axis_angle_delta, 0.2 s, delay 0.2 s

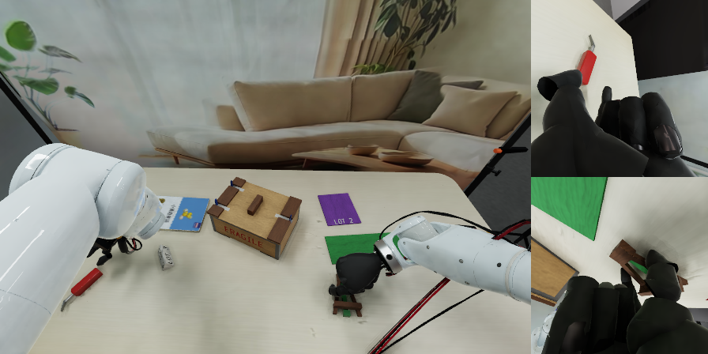R 350 -221 13, -22 3 -98, -10 -99 0, 39, tips -11 -127 196, -10 -176 193, -20 -127 109, -5 -129 101, 11 -125 93. L 405 484 72, -62 35 -70, 47 88 2, 38, tips -29 112 192, -29 159 187, -33 122 110, -15 126 104, -3 128 97. Camera 82 -11 704, 72 1 -70, 0 -100 -1

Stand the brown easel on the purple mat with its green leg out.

right position: -0.1 0.0 4.3; gripper: 2.6; index: -0.1 -0.1 0.0
left position: 0.0 0.0 0.0; rotation: -0.18 0.36 0.92 0.1; gripper: 4.1; thumb: 0.0 0.0 0.0; index: 0.1 -0.1 0.0; middle: 0.0 0.0 0.0
